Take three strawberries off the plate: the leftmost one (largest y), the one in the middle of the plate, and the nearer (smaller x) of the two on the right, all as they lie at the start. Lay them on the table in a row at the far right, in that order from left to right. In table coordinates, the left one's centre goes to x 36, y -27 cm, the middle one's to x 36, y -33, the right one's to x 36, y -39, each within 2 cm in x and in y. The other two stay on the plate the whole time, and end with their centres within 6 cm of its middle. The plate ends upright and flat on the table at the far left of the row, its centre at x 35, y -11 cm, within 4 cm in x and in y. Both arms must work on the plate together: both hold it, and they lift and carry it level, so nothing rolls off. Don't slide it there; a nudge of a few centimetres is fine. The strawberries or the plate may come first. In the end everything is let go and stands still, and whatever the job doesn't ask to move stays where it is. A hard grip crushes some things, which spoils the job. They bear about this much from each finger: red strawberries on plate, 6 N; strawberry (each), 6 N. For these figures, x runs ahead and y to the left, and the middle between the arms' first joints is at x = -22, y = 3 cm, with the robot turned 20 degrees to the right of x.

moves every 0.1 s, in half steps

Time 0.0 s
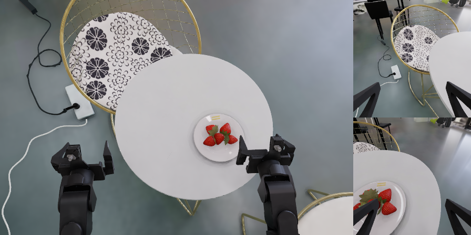C566 R568687319496536593600499505099e584684199 L450686312493535593600502507099e447684191

R500500500498500502460 L506500502498502498460
R502498502496500504460 L512504501496502496460
R504500504489498513460 L533504510489508489460
R506500506483496519460 L555504519481514483460
R515494513481496521471 L571498528481516479471
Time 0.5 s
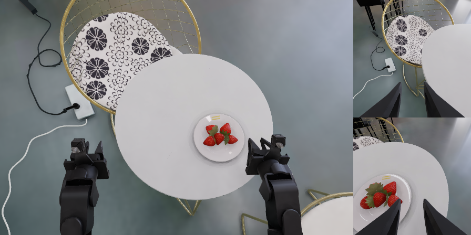C566 R566690317487547588599512508027e584684200 L455688314501547588600495501027e447684196

R517492515479496523487 L579502527479518477487
R523492513487500509500 L557506517487512485500
R519496513487500511500 L553506517485510485500
R516506509477496521500 L567514518475516479500
R521498513487500509500 L557502521489512483500
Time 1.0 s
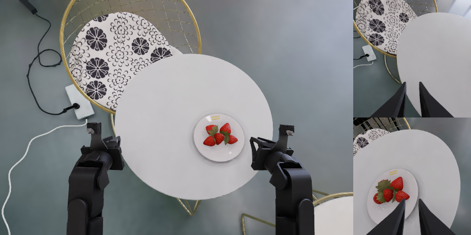C566 R567690318475558578595530508019e585684206 L469689319520560578597479491019e450684207

R525498515487500509500 L557502521487510485500
R514508507477496521500 L569516516475514481500
R523500513487500511500 L559512517485512483500
R523500513487500511500 L557500523487512483500e509494545
R518510507475496521500 L565514516475516481500
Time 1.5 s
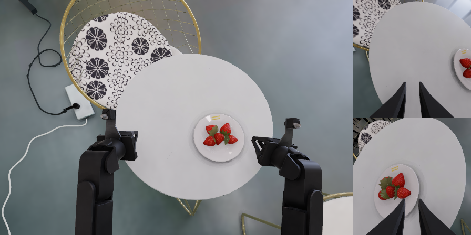C566 R567692318462565565589546505019e587683211 L481691322536568564592464485019e453683217

R521502515485500511500 L547510517485510489500
R523498517487500511500 L553504521485510485500
R516508507475496521500 L573512516475516479500e511486555
R521504513483500511500 L557510517483510485500e499486544
R523500515487500511500e541484526 L553506519485512489500
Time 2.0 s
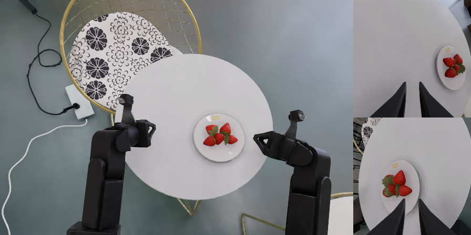C566 R568693320450568554580560499019e589682218 L493691326551571549585451482019e454680229

R516506505477498521500e548480529 L563514516475516481500
R522508507484498507500 L549516513483510487500
R513502513485496511500 L561504518485510485500e501478548
R504508508477494521500e540478534 L571512514475516481500e497470560
R513506513485500513500e553474527 L539520514482512495500
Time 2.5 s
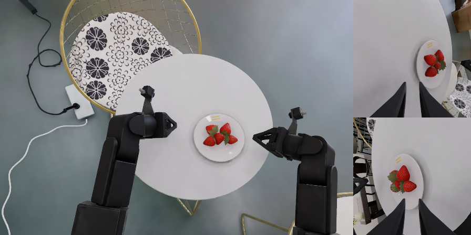C566 R568695320437566540569572491019e596679223 L508693328566569530575437482019e456676240

R520512509490498499500 L527514518484506491500
R498514504490496505500 L542516508483510487500e498476540
R489514509490498507500 L550522507481510487500e497474544
R493506510496500506500e535480514 L528514508490508499500
R490504507e541478510 L516516503494502500500
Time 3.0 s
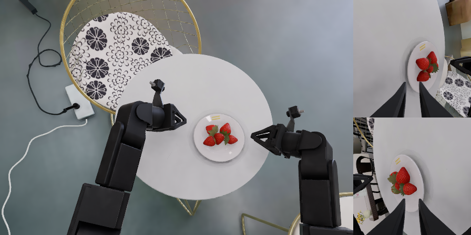C566 R567697321432564536565575487019e602676226 L515694332572567518569429484019e456670249

R508514498496496492500 L518522497494500498500
R506508504 L524520495494502496500e491490514
R498508504 L530512496494502496500e491486518
R498506504e522486507 L512516499498504504500
R498504506e526484507 L494514504
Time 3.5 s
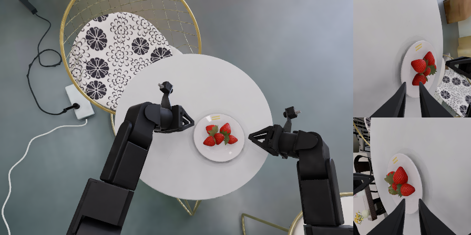C566 R566699321433565535565574487019e606674227 L521696331575565514567427485019e456669252

R510504501498498494500 L494518502
R514498505 L498516500
R508496504 L502516498e488492507
R508496506e520488505 L504512498e488492507
R508496506e518488505 L490514499
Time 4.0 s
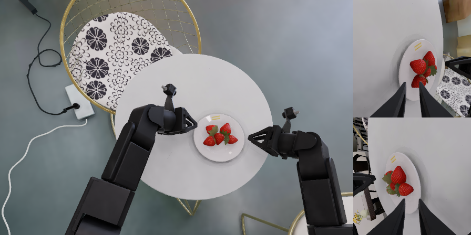C566 R566700321434566534566574486019e609672227 L524698331575565513566426484019e455668253

R510496503 L486510503
R504498502 L486508505
L486506503
L486506503
L490506503
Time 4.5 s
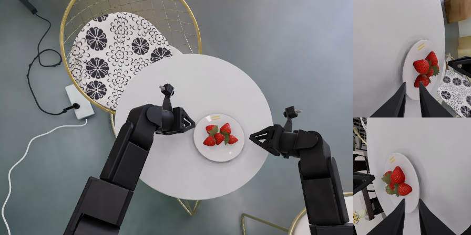C566 R567700321434567534567573487019e610671227 L522699331574565514567427485019e454668253

L496504502
hold
hold
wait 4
R500508500 L500508500
R500516500 L498516500
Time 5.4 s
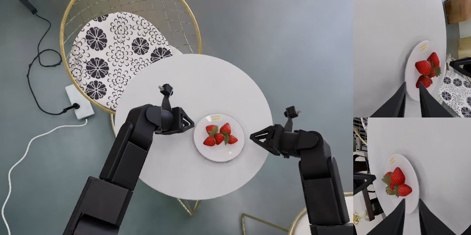C566 R567700322434567535567573487019e610671227 L522700332574565515567427486019e454668253

R496534500 L500536496
R490546499 L502546496
R486540495 L504540492
R476530495 L517528489
R464524498 L529518490
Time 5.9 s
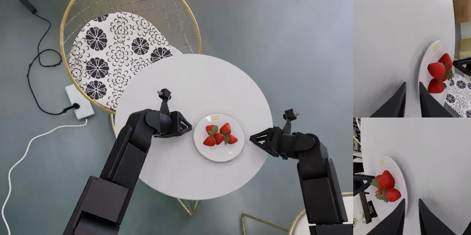C566 R568706322436568536568572486019e610671228 L521707332574566516568428487019e454668253

R462520498 L529514490e508496506
R460512498 L535504488e510496507
R464504502 L533502488
R462502504 L531500490
R464500502 L531500488
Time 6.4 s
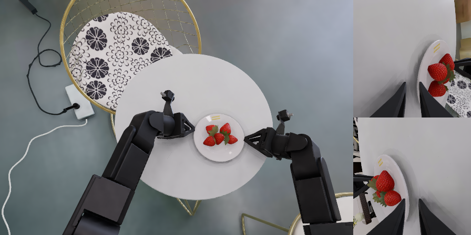C566 R565708323435568535568572486019e607672228 L523708332574566516568428486019e454667254

R468502500 L535500488
R470502500 L537498488
R470500500 L537498486
R472500500 L535498486e508496506
R476498501 L531496490e506496506
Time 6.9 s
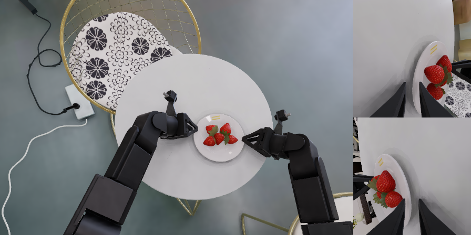C566 R564708323435568535568572486019e607673229 L526708331574565516567427487019e455667254

R476498501 L519502487
R476500501 L510498495
R474500501 L512498495
R482502499502498502494 L508502496500502500494
R498506498502500500494 L502506498500500500494
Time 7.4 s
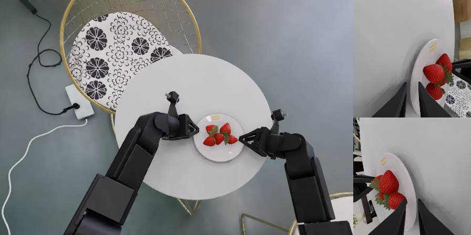C566 R561708323434567535567573487016e605673229 L527709331574565515567427486015e455667255

R502506496500500500490 L504504496498500500491
R502506496498500500492 L504506496498500500492e496496504
R502506496498500500494 L506502496500502498494
R502506496498500500495 L506502494498502500495
R500506496498500500495 L504502496498502500495
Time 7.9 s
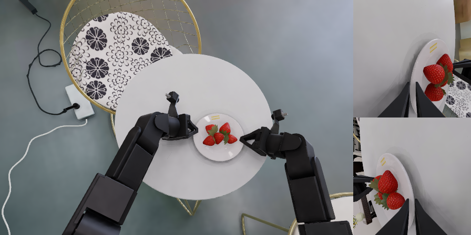C566 R561708323434567535567573487008e605673229 L527709331574566515567427487009e455666255

R500506496498500500495 L506502496500502500504
R500504496498500500504 L504502496
R500504496 L502502496
L502502496
hold
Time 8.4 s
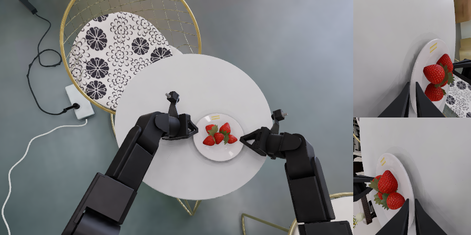C566 R561708323434567535567573487008e605673229 L527709331574566515568428487009e454666255

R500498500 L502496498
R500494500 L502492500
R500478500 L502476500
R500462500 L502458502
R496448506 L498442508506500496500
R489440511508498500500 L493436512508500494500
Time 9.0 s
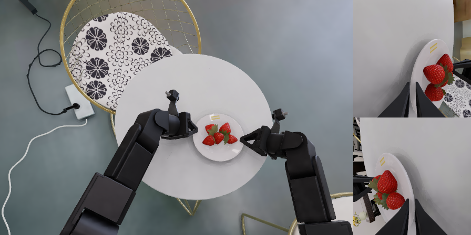C566 R560705322434568533567573483008e605673230 L526705330572568513569428489008e453666255

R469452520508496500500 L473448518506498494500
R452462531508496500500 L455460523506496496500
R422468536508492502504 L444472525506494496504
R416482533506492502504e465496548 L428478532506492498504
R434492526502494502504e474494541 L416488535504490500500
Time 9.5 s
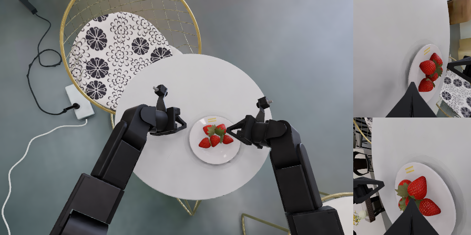C566 R547699328433567532568573489000e600673237 L516701333574566515568427488000e448665255

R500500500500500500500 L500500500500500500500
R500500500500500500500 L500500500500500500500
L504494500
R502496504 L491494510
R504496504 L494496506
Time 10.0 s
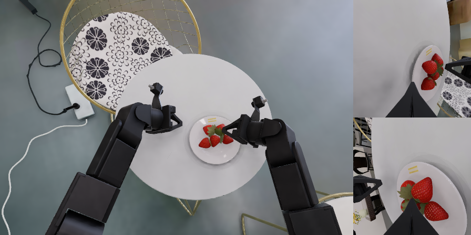C566 R545700328433567531568573489000e599673239 L515700333574566515568427488000e446664255

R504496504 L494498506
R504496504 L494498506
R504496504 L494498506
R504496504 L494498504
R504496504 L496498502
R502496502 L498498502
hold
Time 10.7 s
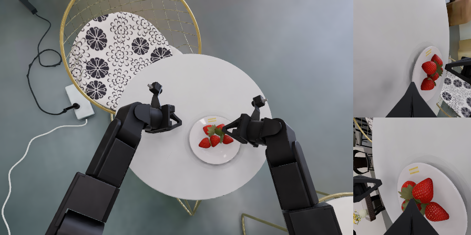C566 R545699328433567531568573490000e599673239 L514700334574566516567427488000e446664255

hold
R510498497500500500520 L500498496500500500520
R518496495500502500520 L504496492500502500520
R547494485500504500514 L509492486502504500514
R569486476 L515490483
R574492472500506498500 L515494481
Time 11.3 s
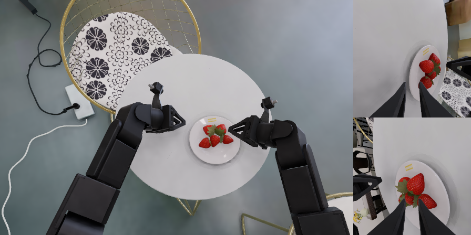C566 R551698327432566531567574489019e603672236 L515699333574565516567427487019e446665254

R564494476502506498500 L511498487
R549490477 L508498492
R549494479e542486472 L508500494
R545494483500504498500e541484478 L508500494
R539496484 L508502492
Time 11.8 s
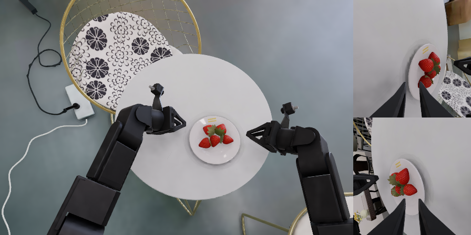C566 R564696322434567535567573487019e612670230 L515699332574565516567427487019e446666253

R517498485 L508502492
R511508487 L508502492
R511510489500502500500 L508500492
R515514489 L508500492
R508512492 L506500494
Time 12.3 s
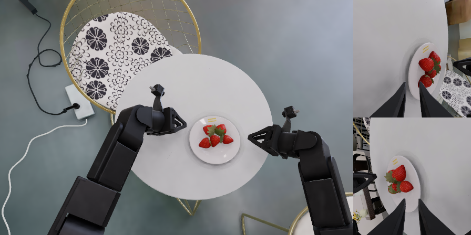C566 R565697320434567535567573487019e613670228 L516699331574566515567427487019e446666253

R502512498 L504498498
R496514498 L504498498
R496514496e504498498 L504498498
R496512496e506498498
R500510494
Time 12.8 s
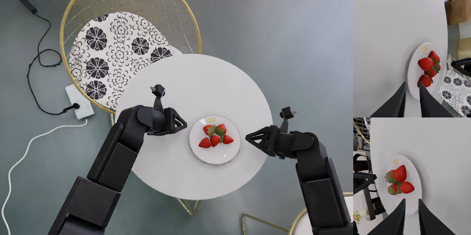C566 R563698321433566535566574488019e613670228 L516699331574566515567427486019e446666253

R508508496
R510506497
R508506496
R508504498
R504504498
R502504498
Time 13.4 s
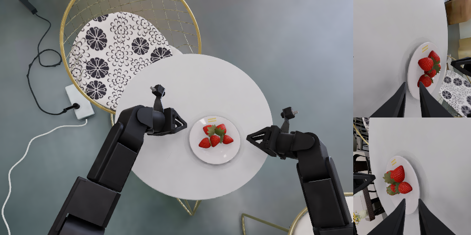C566 R564699321434566535567573487019e613669227 L516699331574566515567427487019e446666253

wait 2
R500510496 L504508498
R498518494 L506516496
R492536492 L511538491498502500500
R486544493 L511552489
R482538493 L505552488494500502500
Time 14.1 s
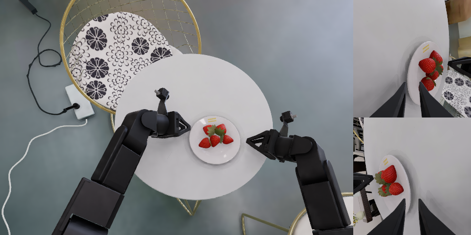C566 R566705320435567536568572487019e613670226 L519703330575564516566427484019e448667253

R472530496 L507542490494500502500
R462522502 L510532497
R462514502 L510522497
R464506504 L510514497
R464502504 L506512498
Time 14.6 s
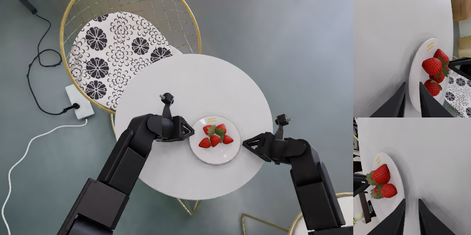C566 R564708319435568535568572486019e611671226 L523707329575565515566427484019e450667252

R458504504 L510512497
R458504502 L506512496
R458502502 L506512496
R460502502 L504512496
R462504500 L504512496
